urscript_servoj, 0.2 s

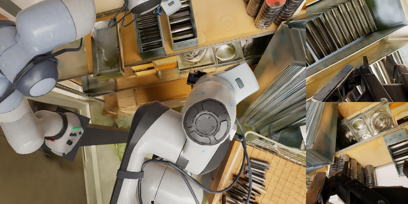R joints -1 -62 -9 -159 -5 126 -6, 352 -332 873, 47 1 -88, -3 100 -1, 87. L joints -36 32 7 -91 23 128 41, 666 -7 658, 29 28 -91, 95 6 32, 36. Camera 162 -320 1505, 9 22 -97, 35 -92 -17
servoj([-0.0145, -1.0853, -0.1485, -2.7779, -0.0888, 2.1988, -0.1084]) # right
rq_move(2) # right
servoj([-0.6213, 0.5565, 0.1293, -1.5852, 0.4096, 2.2314, 0.7152]) # left
rq_move(151) # left

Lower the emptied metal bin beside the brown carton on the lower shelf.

rq_move(0) # right
servoj([-0.6569, 0.3419, 0.1427, -1.9012, 0.5727, 2.3085, 0.8167]) # left
